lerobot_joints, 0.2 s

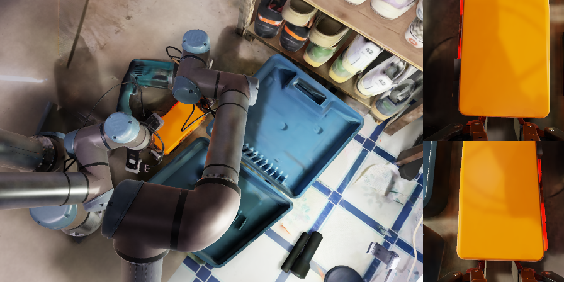R joints 124 -43 66 -102 -91 37, 526 246 31, -13 -13 -98, 2 99 -13, 37. L joints 59 -104 156 -149 -86 -209, 308 251 22, 13 0 -99, -2 -100 0, 38. Camera 232 -101 1129, 20 20 -96, 70 -71 0
{"right_j1.pos": 123.9, "right_j2.pos": -43.1, "right_j3.pos": 66.2, "right_j4.pos": -102.0, "right_j5.pos": -91.5, "right_j6.pos": 36.5, "right_grip.pos": 42, "left_j1.pos": 58.7, "left_j2.pos": -103.8, "left_j3.pos": 156.1, "left_j4.pos": -149.1, "left_j5.pos": -86.1, "left_j6.pos": -209.3, "left_grip.pos": 43}

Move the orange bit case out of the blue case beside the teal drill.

{"right_j1.pos": 124.1, "right_j2.pos": -42.7, "right_j3.pos": 66.1, "right_j4.pos": -102.1, "right_j5.pos": -91.4, "right_j6.pos": 36.3, "right_grip.pos": 42, "left_j1.pos": 58.9, "left_j2.pos": -103.0, "left_j3.pos": 156.2, "left_j4.pos": -150.6, "left_j5.pos": -86.1, "left_j6.pos": -209.2, "left_grip.pos": 42}
